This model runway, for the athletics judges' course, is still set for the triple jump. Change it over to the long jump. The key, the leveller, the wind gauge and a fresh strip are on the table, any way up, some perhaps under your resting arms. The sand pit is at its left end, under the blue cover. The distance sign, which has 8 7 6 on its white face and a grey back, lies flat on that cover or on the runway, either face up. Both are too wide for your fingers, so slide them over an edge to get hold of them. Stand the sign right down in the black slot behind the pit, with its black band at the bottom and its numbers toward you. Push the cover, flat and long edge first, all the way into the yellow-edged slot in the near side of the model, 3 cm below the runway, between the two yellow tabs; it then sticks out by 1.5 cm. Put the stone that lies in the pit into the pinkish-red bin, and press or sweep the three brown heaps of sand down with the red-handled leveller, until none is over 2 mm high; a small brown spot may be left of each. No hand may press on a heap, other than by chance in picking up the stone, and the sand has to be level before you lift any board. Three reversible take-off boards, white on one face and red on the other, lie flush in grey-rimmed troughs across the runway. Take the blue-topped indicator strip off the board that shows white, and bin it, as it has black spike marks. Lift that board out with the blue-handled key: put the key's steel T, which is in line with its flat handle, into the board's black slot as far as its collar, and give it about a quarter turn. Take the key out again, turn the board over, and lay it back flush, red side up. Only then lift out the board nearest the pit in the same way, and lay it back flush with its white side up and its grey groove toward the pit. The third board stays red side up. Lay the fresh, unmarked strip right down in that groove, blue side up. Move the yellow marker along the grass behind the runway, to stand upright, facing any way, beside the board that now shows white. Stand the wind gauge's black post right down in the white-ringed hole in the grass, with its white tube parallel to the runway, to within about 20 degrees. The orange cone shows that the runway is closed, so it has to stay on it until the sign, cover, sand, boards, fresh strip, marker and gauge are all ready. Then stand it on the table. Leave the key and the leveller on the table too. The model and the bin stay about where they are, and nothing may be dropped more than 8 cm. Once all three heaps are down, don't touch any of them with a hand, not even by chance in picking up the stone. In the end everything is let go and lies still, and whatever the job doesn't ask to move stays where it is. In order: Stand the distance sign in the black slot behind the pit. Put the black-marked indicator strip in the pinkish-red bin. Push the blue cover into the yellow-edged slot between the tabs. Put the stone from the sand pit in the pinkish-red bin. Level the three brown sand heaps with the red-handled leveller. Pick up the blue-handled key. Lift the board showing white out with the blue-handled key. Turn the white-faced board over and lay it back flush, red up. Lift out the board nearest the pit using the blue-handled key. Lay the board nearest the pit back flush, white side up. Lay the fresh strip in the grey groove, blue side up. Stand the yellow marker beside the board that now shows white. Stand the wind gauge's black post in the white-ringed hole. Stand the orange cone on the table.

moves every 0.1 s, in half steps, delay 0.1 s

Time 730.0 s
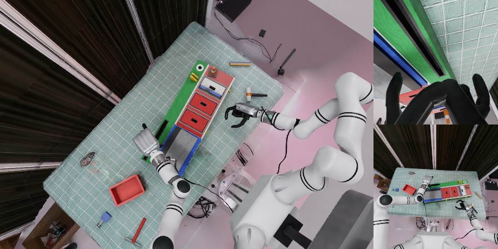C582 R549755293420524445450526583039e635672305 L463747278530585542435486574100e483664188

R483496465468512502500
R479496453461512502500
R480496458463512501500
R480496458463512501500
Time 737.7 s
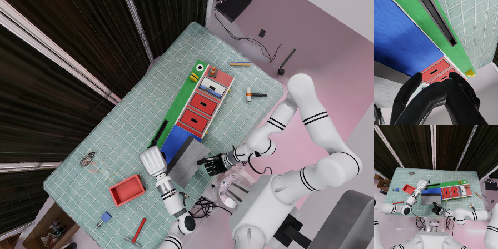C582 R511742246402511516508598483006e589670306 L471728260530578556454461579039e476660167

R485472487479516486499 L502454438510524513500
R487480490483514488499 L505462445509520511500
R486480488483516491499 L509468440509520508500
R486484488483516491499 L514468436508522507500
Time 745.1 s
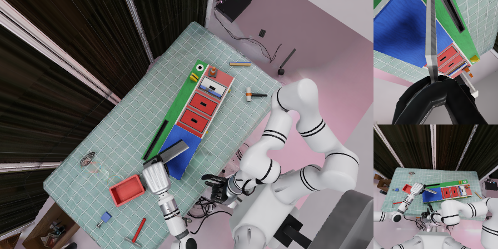C582 R518710233431557545537581455037e571648293 L476723249532574559453458578007e475663150

R522492564522476483500 L471510541487472477498
R517496568522476483500 L469512539486472478498
R515500572525478483500 L472514539486474478498
R515506575525476483500 L472518539486474478498
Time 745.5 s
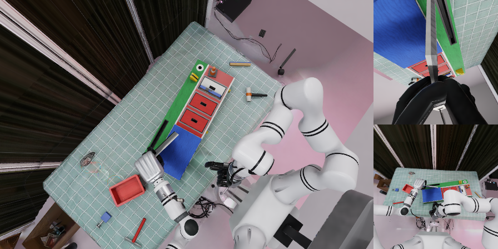C582 R521708246429557541553582477037e572645293 L469726257532574559433474569007e475660162

R508504547514486489500 L487512525492486486498
R507508548514488489500 L490512526492486486498
R505512559519480488500 L481520530487480483498
R506512551517488489500 L486512528492486486498
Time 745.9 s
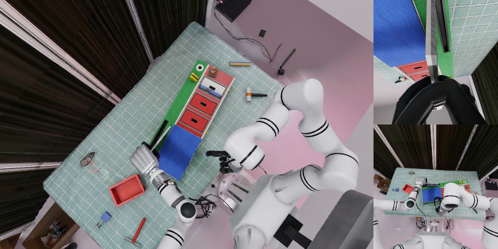C582 R523710260428559538562578498037e571644292 L463729263532576557420489559007e477656174

R504514548514488489500 L489514529492486486498
R501520557517480487500 L482522532487480483498
R503518553516486488500 L489512531491486485498
R504518550516486488500e498490494 L502506516497496492498
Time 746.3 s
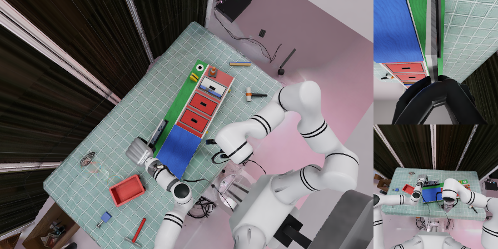C582 R524712270429560537568572513037e570645291 L460732269533577555414501550007e480654181

R503524559517482487500e497488492 L502502503
R500518556515488491500
R501520553515488491500
R501528557517482487500
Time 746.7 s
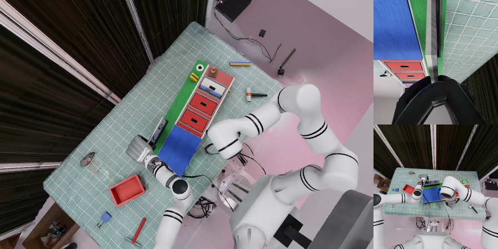C582 R524716280429562534571565528037e569644290 L460733269534577554414502550007e481654183

R503528553516486488500
R502528552517486489500e494498492
R503534559517482487500e491498492
R501526553515486491500
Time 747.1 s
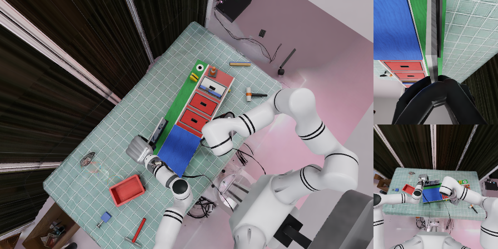C582 R524722290431564533572555543037e568646289 L460733269534577554414502550007e481654183

R501530550517486489500
R503538553517482487500
R502534549516484488500
R504534548516484488500
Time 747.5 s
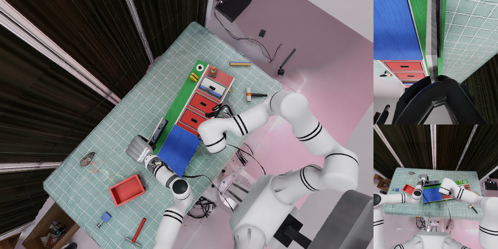C582 R524728301432566533570543557037e566648288 L460733269534577554414502550007e481654183

R506540554517482487500
R506536546514486489500
R506538546514484489500
R506544551517480487500
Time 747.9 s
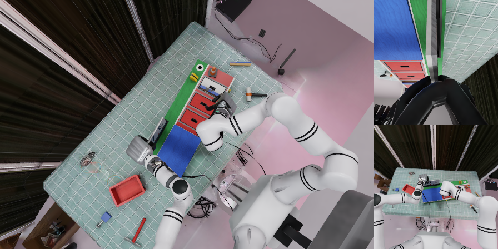C582 R525735311434568532565529570037e564653288 L460733269534577554414502550007e481654183

R510538543516486488500
R509538538514486489500
R509538541516484488500
R511538537514484489500
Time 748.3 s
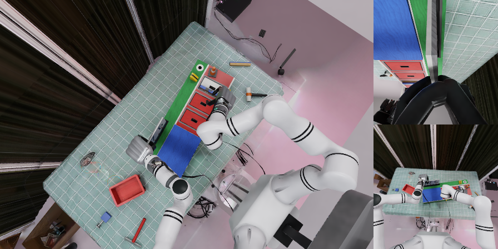C582 R527743321437570533559515580037e563658288 L460733269534577554414502550007e481654183

R506524521508490494500
R507520515506492495500
R505520516508492494500
R508522517507492492500
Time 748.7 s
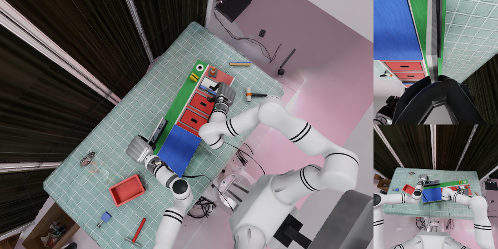C582 R528747325437570534554507584037e563662288 L460733269534577554414502550007e481654183

R505518514505494494500
R504516512505496496500
R503514508503496498500
R505512506503496498500
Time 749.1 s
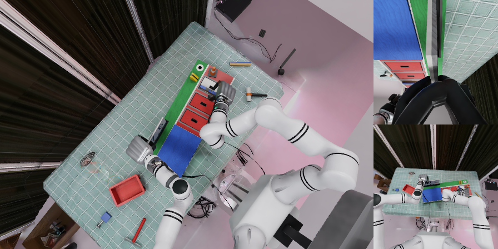C582 R529749327438571534551503586037e562665288 L460733269534577554414502550007e481654183

R505512509503496498500
R503514508503496498500
R504510505503496498500
R503506500
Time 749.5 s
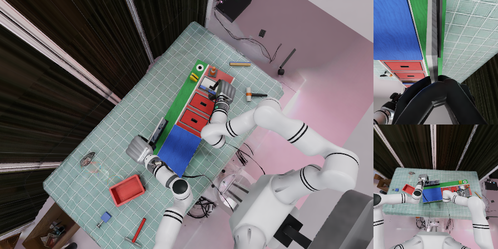C582 R529751329438571534549500587037e562666288 L460733269534577554414502550007e481654183

R503504500
hold
hold
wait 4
L498508504
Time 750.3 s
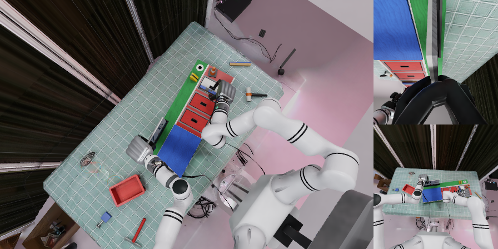C582 R530751329439571534548500588037e562667288 L460733269534577554414502550007e481654183

L498516507502500499498
L501528504
L502532499
L500528497
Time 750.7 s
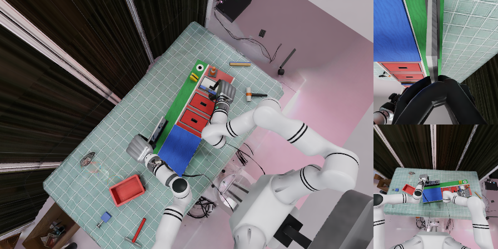C582 R530751329439571534548500588037e562667288 L460735271534576556414501550007e481656184

L505526494
L510532490
L513536490496500495497
L514540489495500494497
